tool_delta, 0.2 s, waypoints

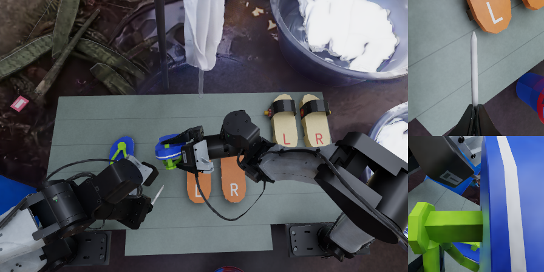R -71 609 155, -98 16 -10, -17 -48 86, 49. L -120 647 33, 43 90 1, 84 -39 -38, 4. Camera 883, 2 95 31, 100 -2 0

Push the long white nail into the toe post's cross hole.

R486480486515515478459 L524513479480492523496
